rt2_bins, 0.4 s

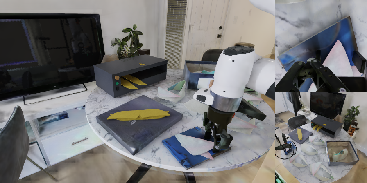R 286 162 20, 0 0 -100, -79 61 0, 61. Camera 144 627 445, 69 -56 -45, -64 -77 -2

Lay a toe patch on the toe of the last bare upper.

0 127 128 130 128 128 128 77
